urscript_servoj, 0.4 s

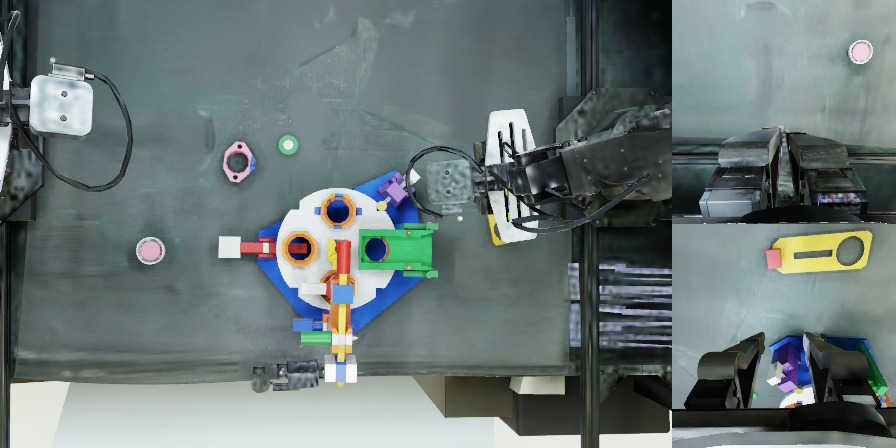R joints 14 -22 48 -7 53 12, -40 -228 104, 6 18 -98, -99 -11 -8, 37. L joints -3 -36 32 0 89 -4, -8 289 241, 0 -8 -100, -100 -1 0, 0. Camera -122 0 852, 3 -6 -100, 0 -100 6
servoj([0.2374, -0.3845, 0.8458, -0.1197, 0.9268, 0.2039]) # right
rq_move(105) # right
servoj([-0.0502, -0.6249, 0.5572, 0.0017, 1.5526, -0.0715]) # left
rq_move(255) # left

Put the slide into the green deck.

servoj([0.1022, -0.4071, 0.9334, -0.0192, 0.9861, -0.0327]) # right
rq_move(136) # right
